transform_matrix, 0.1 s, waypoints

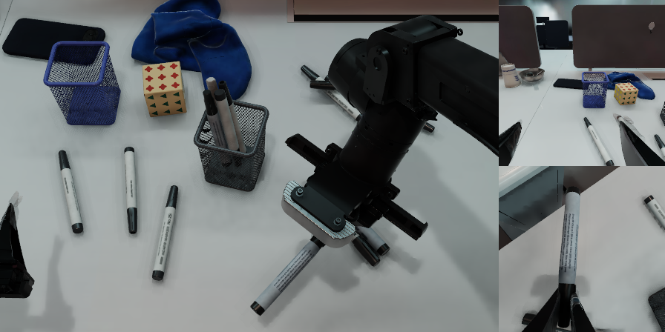R 267 -83 83, -36 37 -86, 65 76 5, 12. L 247 291 159, 100 -3 -1, -3 -100 1, 88. Camera -24 -16 687, 53 3 -85, 1 -100 -2
right matrix: -0.669 0.652 -0.359 0.267 0.539 0.757 0.370 -0.083 0.512 0.054 -0.857 0.083; gripper: 0.012
left matrix: 0.014 -0.027 1.000 0.247 0.008 -1.000 -0.027 0.291 1.000 0.009 -0.013 0.159; gripper: 0.088

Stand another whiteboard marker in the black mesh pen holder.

right matrix: -0.935 0.352 -0.036 0.290 0.345 0.930 0.128 -0.065 0.079 0.107 -0.991 0.146; gripper: 0.000
left matrix: 0.013 -0.027 1.000 0.247 0.008 -1.000 -0.027 0.291 1.000 0.008 -0.013 0.160
